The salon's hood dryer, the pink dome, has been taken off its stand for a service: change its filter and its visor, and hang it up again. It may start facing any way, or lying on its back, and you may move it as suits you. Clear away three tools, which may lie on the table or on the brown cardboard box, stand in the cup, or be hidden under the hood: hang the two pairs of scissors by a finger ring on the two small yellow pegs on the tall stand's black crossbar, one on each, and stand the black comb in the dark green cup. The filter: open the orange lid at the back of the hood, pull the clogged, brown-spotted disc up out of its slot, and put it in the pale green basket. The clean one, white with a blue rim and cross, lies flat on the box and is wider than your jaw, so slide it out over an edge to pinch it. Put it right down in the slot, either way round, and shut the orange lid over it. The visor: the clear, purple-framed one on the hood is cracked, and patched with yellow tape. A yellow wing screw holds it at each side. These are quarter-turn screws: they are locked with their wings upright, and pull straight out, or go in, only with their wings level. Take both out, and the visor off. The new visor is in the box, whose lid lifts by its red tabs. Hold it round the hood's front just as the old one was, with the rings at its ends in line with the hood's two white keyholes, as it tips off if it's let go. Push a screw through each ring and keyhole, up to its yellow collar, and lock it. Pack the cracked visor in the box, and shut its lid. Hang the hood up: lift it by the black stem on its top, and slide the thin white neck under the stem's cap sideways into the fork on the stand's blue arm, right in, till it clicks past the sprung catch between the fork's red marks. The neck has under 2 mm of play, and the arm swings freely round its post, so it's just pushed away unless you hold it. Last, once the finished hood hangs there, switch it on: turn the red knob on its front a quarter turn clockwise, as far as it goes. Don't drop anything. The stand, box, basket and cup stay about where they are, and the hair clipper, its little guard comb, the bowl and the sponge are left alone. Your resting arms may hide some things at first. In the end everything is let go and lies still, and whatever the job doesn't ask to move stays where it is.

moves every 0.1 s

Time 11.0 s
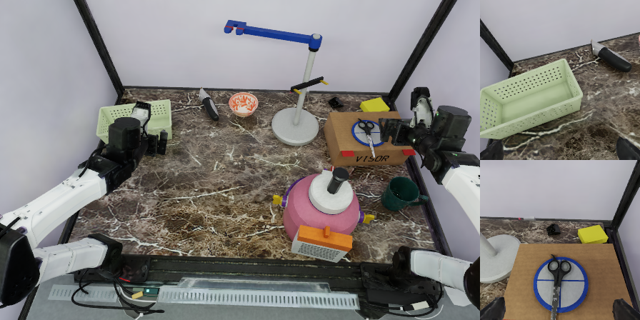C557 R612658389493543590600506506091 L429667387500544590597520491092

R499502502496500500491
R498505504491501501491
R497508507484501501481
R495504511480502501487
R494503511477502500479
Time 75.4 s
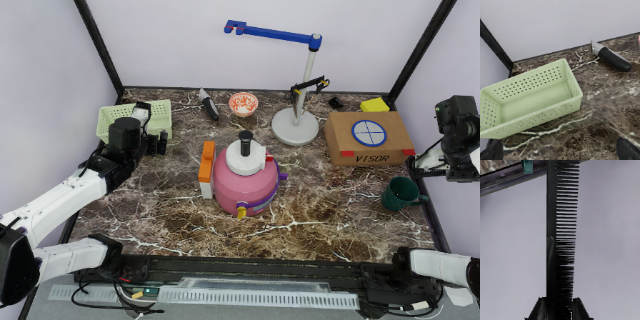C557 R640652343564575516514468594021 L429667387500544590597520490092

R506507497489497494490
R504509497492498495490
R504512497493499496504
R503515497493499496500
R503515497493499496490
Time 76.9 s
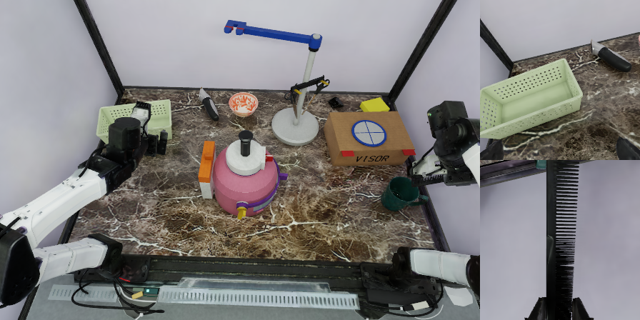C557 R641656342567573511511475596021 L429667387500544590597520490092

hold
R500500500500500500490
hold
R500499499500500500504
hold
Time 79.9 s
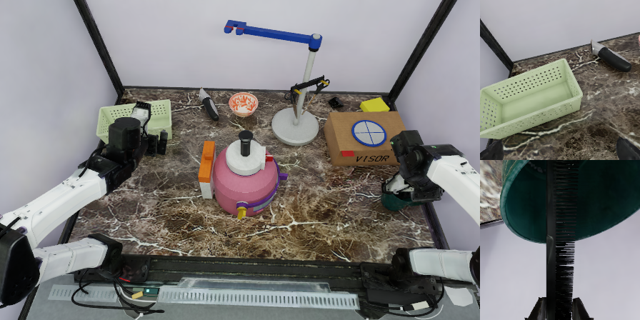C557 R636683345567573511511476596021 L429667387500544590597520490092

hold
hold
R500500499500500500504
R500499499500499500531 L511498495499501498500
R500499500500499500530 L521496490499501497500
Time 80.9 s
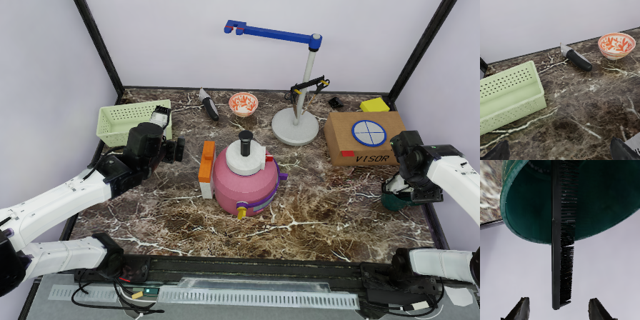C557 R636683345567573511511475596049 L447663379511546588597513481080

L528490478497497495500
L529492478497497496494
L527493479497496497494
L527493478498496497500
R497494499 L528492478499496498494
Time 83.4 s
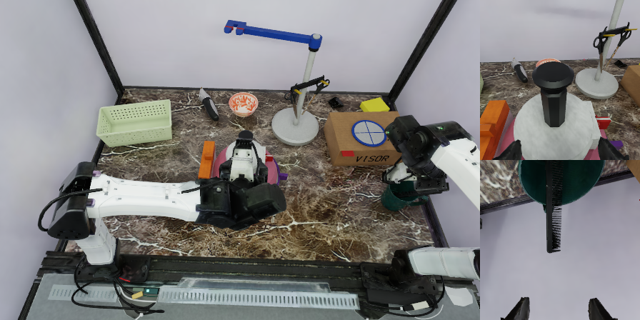C557 R629667344567573512510475596049 L502654352512529595599496489062

L493501514504497505500
L493503511503497506500
L492504508503497506500
L493502505502498506500
L492502504502498506500
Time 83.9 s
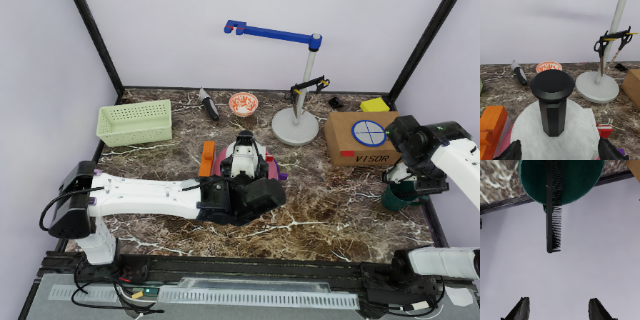C557 R629667344567573512510475596049 L502654354511528595599496490062

L492503504502498506500
L492503504502497506500
L492502504502497505500
L493500503502498504500
L495501502501498504500
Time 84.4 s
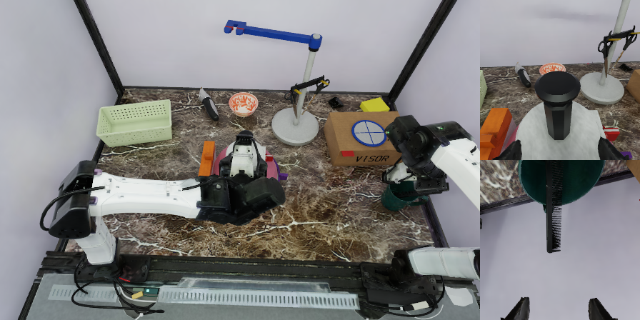C557 R629667344567573512510475596049 L501654355509527596600498491062

L497502500501499503500
hold
hold
hold
hold
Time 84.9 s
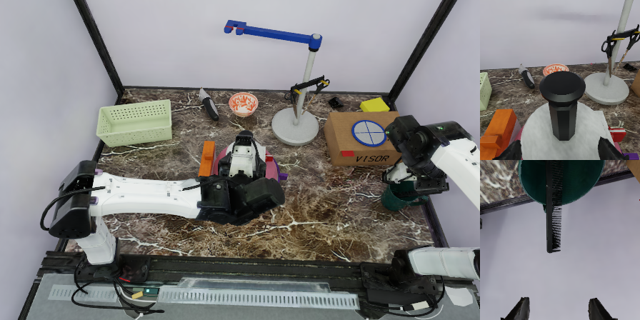C557 R629667344567573512510475596049 L500654355507526596600501492062

hold
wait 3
L501502507
L502505514
L503507520
L504508522
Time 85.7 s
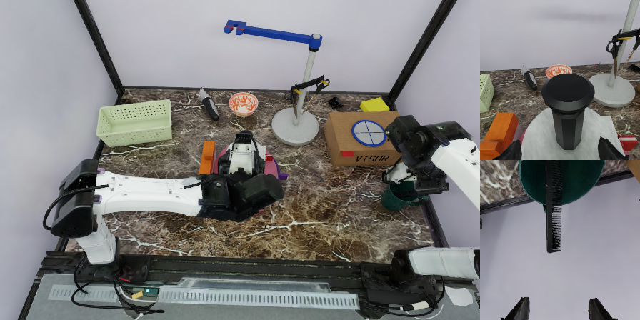C557 R629667344567573512510475596049 L499656359505525597600503494062

L507507519
L509506512499503498500
L510505510499503497500
L510505509498503497500
L508506510498503498500
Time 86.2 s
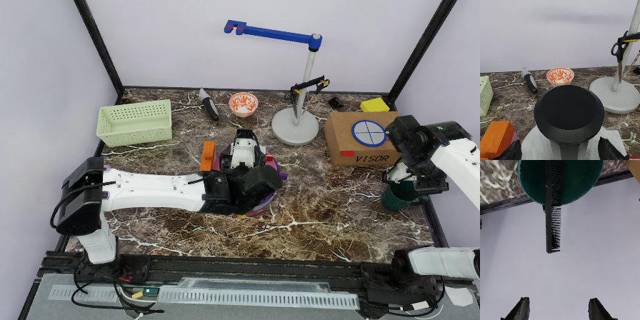C557 R629667344567573512510475596049 L500657363504524597600503496062

L507506511498503498500
L508505510498504498500
L508505509498504498500
L508505506498504498500
L508504504498504498500
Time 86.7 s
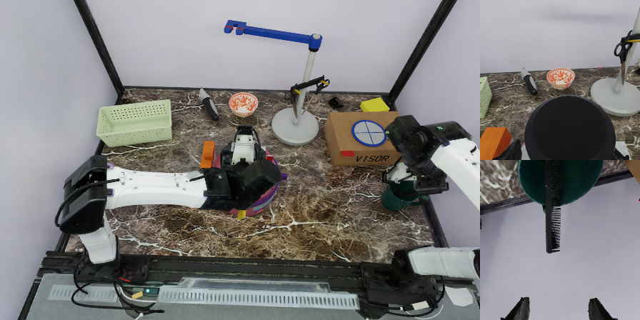C557 R629667344567573512510475596049 L500658366503524597600503496062

L507504502498504498500
L507503501498504498500
L506504501498503498460
L506503501498503498460
L505503501498503498460
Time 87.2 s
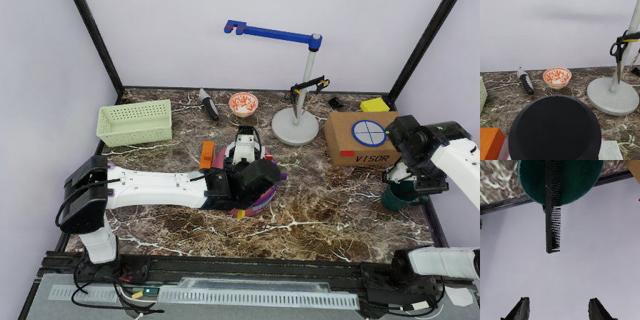C557 R629667344567573512510475596049 L501658367505524597600501494026

L502503501499502500474
L502502501499502500474
L501503501499501500474
L501503500
L500502500
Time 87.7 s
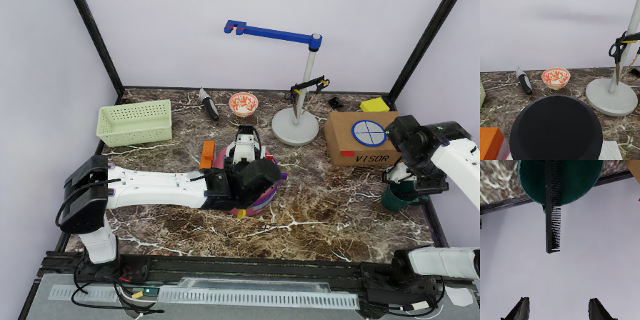C557 R629667344567573512510475596049 L502658367506524597600500494026

L500502500
L500502500
L500502500
L500502500
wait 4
L500491500
L500481500500501499490
L500470500500501498490
L500459499501501497490
L500456497502501496490
L500454496504501495490
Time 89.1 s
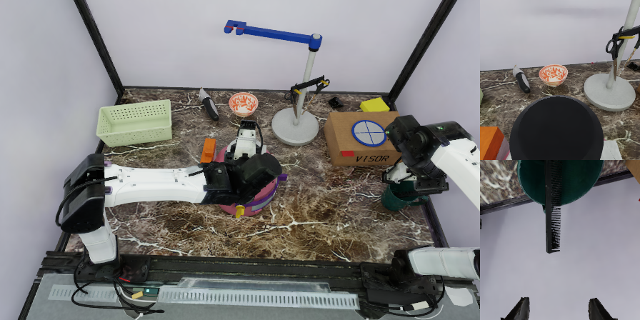C557 R629667344567573512510475596049 L503657368508529595600503491026

L500455495506505494490
L500456495507509493490
L501456494507516493490
L503456493507521491490
L507456493507525491490
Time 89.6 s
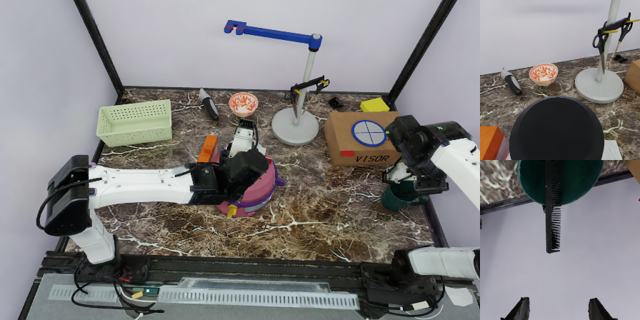C557 R629667344567573512510475596049 L502657367522532592597505475026

L511456492508527491490
L515456492508528490490
L517456490508529489490
L519455489508531488490
L521455487508532487490
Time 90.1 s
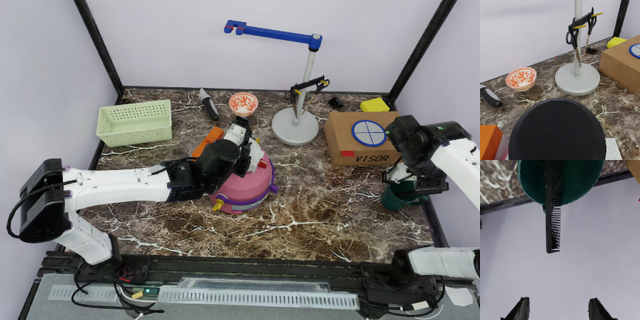C557 R629667344567573512510475596049 L502657368546534582586506449026

L523455485508534487490
L525454483508534487490
L525454481507535487490
L525454479507536487490
L524454478508536486490
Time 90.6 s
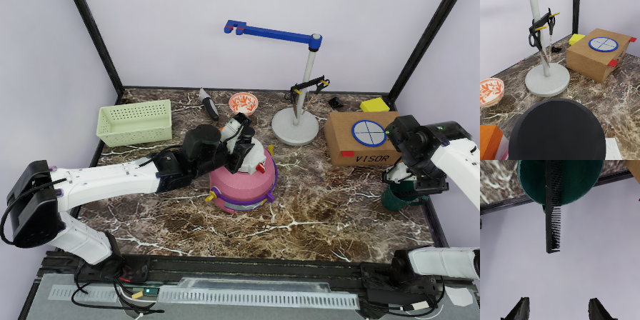C557 R629667344567573512510475596049 L505657367570536561565502424026

L522453477508536486490
L522453476508536486490
L522453476508536487490
L523452476509536487490
L524452478509536487490
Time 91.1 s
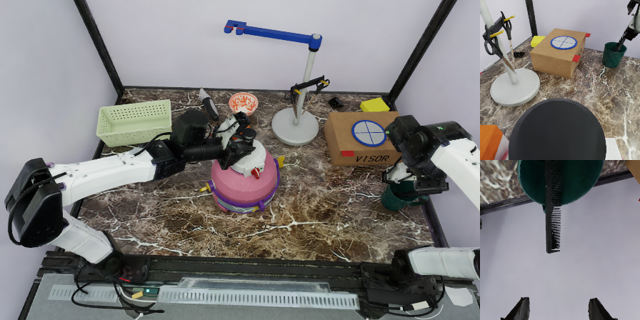C557 R629667344567573512510475596049 L506657365587536533536499407026

L524451478508535487490
L522451479508533487490
L519451479508528487490
L517451480509525487490
L514457483509519487490
